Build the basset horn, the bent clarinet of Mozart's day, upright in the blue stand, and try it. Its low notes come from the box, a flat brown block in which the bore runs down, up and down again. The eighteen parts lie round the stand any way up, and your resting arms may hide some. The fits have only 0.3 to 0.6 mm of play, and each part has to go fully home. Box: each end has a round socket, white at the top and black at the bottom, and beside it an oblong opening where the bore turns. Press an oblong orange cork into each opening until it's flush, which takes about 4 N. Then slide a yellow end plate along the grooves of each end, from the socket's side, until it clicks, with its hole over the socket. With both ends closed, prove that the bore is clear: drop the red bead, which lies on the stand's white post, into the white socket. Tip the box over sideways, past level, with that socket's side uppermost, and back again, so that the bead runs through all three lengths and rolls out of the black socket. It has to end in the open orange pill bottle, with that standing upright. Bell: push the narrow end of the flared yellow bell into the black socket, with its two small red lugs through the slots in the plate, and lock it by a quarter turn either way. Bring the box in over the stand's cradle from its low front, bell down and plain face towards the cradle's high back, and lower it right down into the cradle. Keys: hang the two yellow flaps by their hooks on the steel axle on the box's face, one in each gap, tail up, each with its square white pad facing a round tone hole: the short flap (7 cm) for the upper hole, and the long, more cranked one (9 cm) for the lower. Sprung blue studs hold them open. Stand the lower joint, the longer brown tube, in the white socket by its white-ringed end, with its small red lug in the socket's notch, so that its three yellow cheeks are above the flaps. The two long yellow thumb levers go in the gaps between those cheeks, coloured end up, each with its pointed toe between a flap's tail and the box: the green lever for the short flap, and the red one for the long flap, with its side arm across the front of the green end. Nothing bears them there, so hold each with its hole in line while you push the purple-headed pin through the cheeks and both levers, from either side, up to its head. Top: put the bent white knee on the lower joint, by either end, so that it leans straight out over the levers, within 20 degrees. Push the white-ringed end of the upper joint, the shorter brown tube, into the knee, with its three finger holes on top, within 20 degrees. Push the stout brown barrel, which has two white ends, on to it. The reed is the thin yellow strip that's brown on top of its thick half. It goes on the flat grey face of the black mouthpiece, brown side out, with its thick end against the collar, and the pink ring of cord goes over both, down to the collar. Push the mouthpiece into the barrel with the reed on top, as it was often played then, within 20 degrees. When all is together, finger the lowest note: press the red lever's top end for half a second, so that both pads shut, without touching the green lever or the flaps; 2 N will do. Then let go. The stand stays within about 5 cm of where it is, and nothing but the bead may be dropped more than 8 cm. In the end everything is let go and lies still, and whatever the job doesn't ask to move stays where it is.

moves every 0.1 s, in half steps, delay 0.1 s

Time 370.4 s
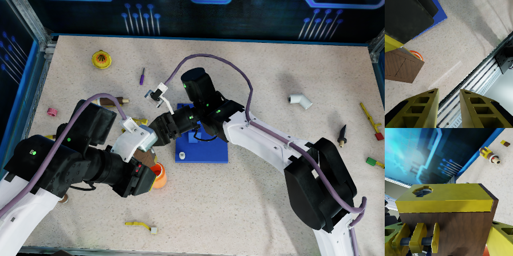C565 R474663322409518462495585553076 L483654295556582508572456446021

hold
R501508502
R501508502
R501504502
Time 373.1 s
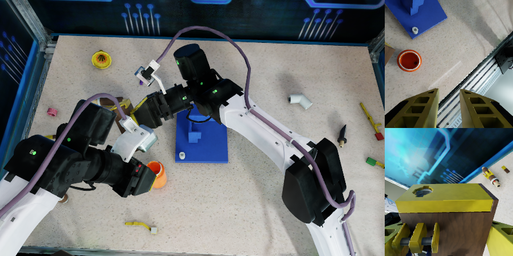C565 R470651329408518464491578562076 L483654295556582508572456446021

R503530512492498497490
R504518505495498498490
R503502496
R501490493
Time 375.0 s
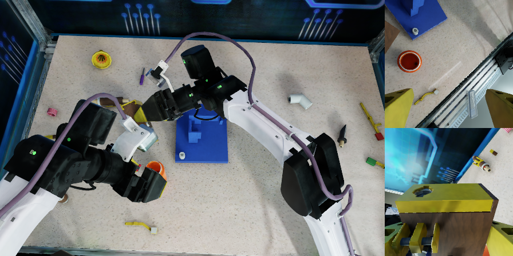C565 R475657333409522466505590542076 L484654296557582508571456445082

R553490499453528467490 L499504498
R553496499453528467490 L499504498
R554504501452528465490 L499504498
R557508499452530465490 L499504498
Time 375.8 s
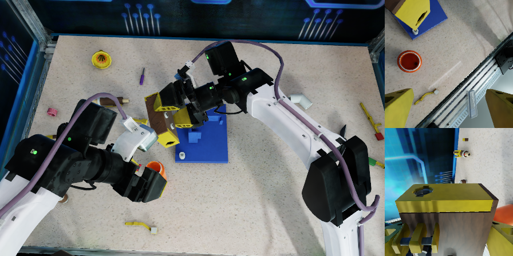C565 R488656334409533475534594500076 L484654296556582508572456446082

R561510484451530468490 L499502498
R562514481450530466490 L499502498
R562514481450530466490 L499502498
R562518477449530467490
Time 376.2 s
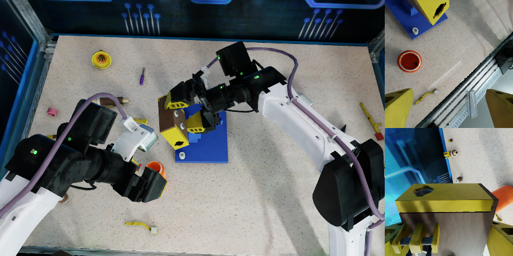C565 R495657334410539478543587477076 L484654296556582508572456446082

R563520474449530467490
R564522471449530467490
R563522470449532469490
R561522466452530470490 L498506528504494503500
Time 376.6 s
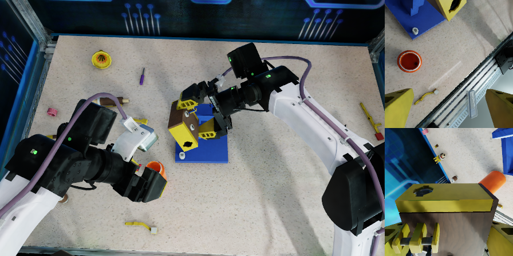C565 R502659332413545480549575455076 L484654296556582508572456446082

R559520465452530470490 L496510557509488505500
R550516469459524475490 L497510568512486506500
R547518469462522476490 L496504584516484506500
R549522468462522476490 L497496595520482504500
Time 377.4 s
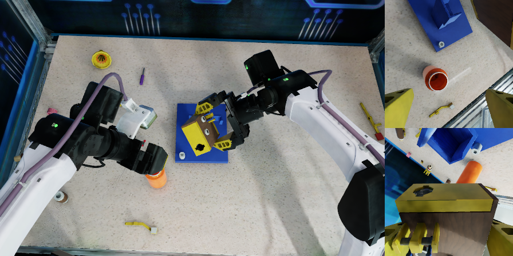C565 R513662328417553482547550427076 L481662313547586517582465454082

R552522460459524475490 L487480617529478504500
R553524457459524475490 L486482618529478504500
R552526455459524475490 L484482614529478504500
R551526453457524474490 L481482618531478505500
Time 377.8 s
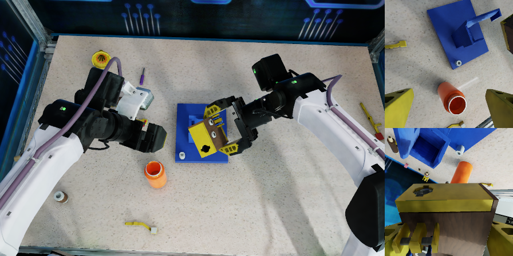C565 R518663326419556483543537418076 L478665327541587527587471461082

R550526452457524474490 L479482617531476505500
R552526451457524474490 L477480618531476505500
R553528448458524473490 L473480619531476505500
R552526446458524473490 L470480619531476505500
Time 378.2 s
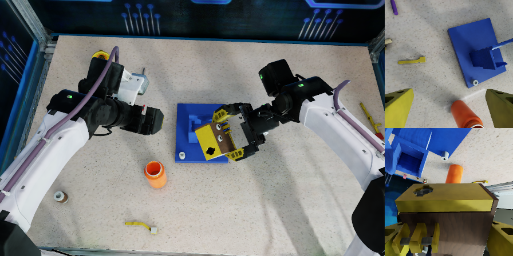C565 R522665323422559482537523410076 L474668340534586537592477468082

R549524445459522475490 L470482617531476505500
R540520454465518479490 L465482617531476505500
R532518460472512483490 L463480618532474507500
R525516464477508484490 L462480614532474507500
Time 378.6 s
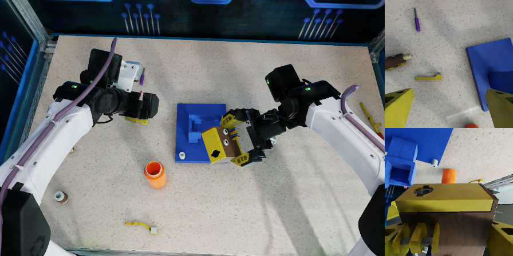C565 R526667321423562482531512406076 L469672353526585546596483476082

R523516465480506485490 L457480614532474507500
R523516465480506485490 L454482613532474507500
R523516465481506487490 L452480612532474507500
R521512470483506488490 L448482609532472507500
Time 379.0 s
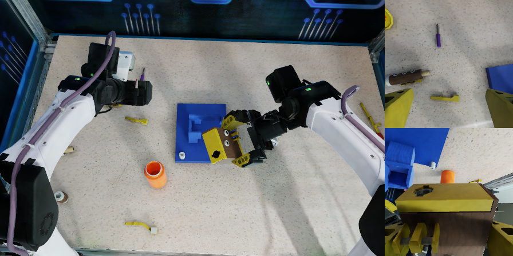C565 R527667319425563481530508405076 L462677365516583554598489486082

R515506480488504493490 L446482608534472506500
R508502489494502496490 L447482606534472506500
R504502494 L441484604534470506500
L439484603535470508500
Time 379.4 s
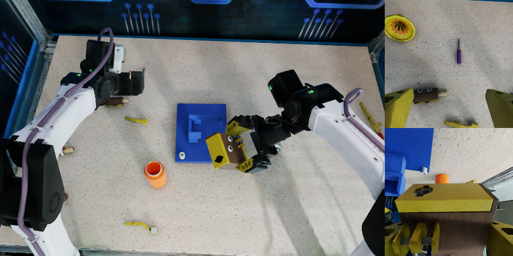C565 R529668316427565479528501404076 L454682376506579561600494498082

L438482601535470508500
L433484596535470508500
L431484596535470508500
L432484588535470508500
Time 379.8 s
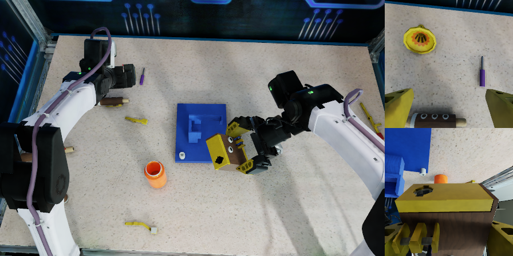C565 R529669316427565479528500404076 L445687386495575566599498510082

L437484581532472507500
L447480570532476507500
L455476564529480506500
L463472558529482504500
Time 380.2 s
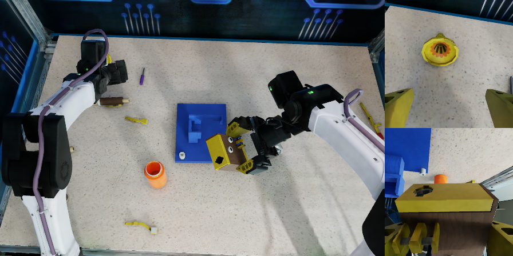C565 R529669316427565479528500404076 L437693393485570569598501521082

L471466551526486503500
L481470543523490502500
L487474537521492501500
L491478536519492502500
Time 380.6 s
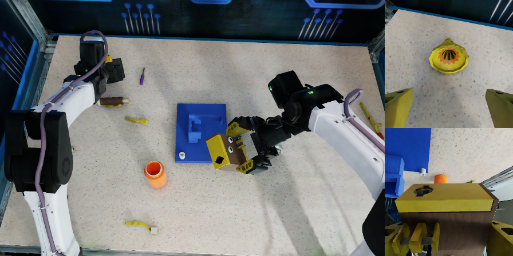C565 R529669316427565479528500404076 L433694395481567571597501525082

L491486533516494501500
L492490530516494501500
L494490529516494501500
L493486528516494501500
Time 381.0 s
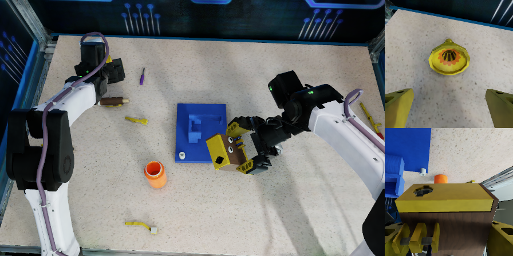C565 R529669316427565479528500404076 L433695396480567572597501525082

L494484525516494501500
L493484523514494502500
L494484520513494500500
L494488520512496501500
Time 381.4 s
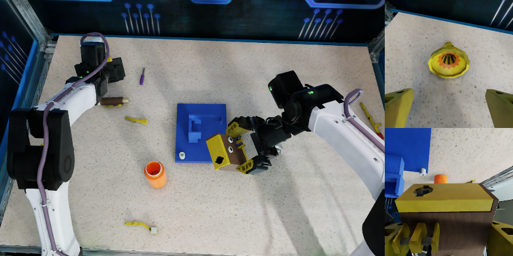C565 R529669316427565479528500404076 L433695397480565573597501526082

L493488519512496501500
L495490518510496502500
L497488512507496501500
L498488510
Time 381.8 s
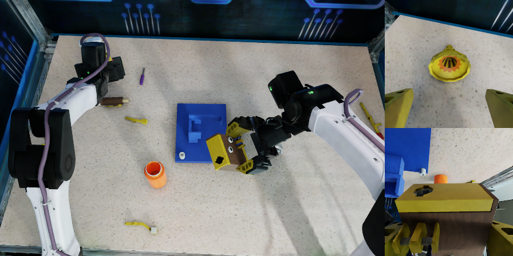C565 R529669316427565479528500404076 L432695399479563575596500527082

L501488506
L503488505
L503490505
L503492505
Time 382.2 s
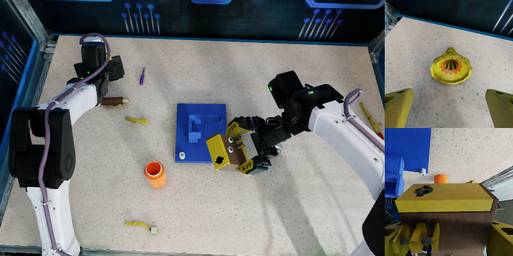C565 R529669316427565479528500404076 L432695399478562575596500528082

L504494503
hold
L503504496
L503504496
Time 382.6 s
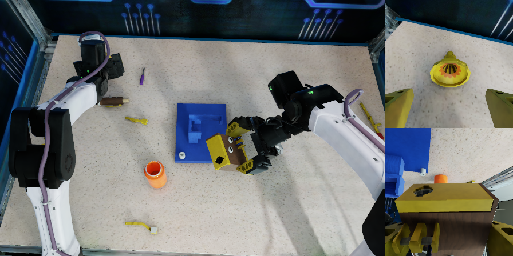C565 R529669316427565479528500404076 L432693400478561576596500528082

L501504497
L501504497
L501504497
L503504496
L501504497
L501504497
L498510505
L496516515
L493522523
L495524527
L493522523
L490518520
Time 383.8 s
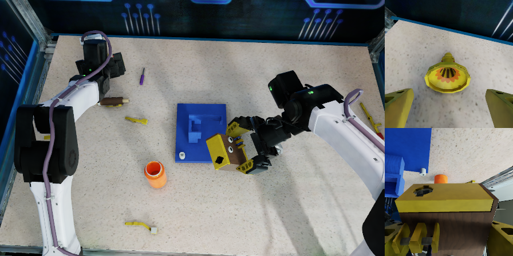C565 R529669316427565479528500404076 L432696404478561576596500528082

L491512513
L489512510
L487514511
L487512511
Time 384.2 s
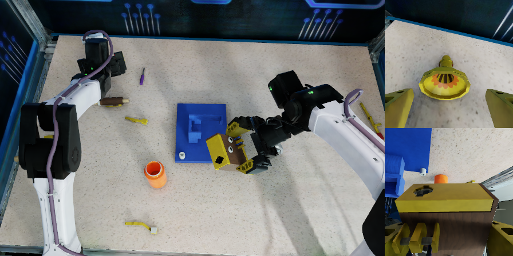C565 R529669316427565479528500404076 L432698406478560577596499528082

L487516511
L487516511
L488514508
L490510503
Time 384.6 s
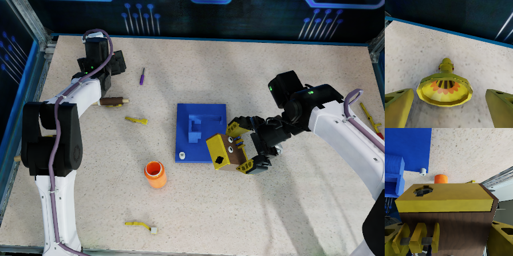C565 R529669316427565479528500404076 L431699408477560577596499529082

L493508499
L493506499
L493506499
L493506499
L494506501
L498504501
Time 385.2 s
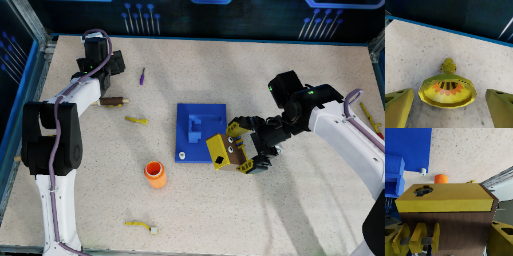C565 R529669316427565479528500404076 L430700408477561576596500530082

L502504499
L504504500
L504502500
hold
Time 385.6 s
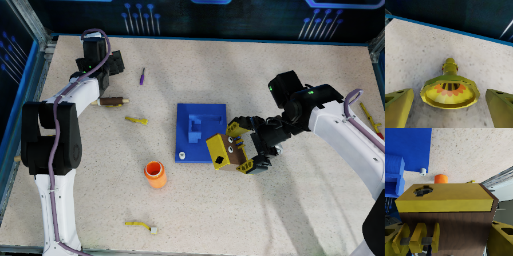C565 R529669316427565479528500404076 L430700408478561576596499529082

hold
hold
L502500499500500500460
L500500500500498500460
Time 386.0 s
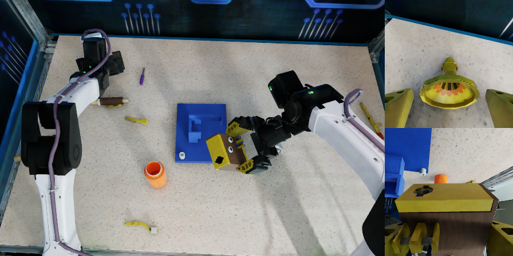C565 R529669316427565479528500404076 L430700408478561576596500528073

L500500500500498500460
L500500500500498500460
L500500500500498500460
L500500500500498500460
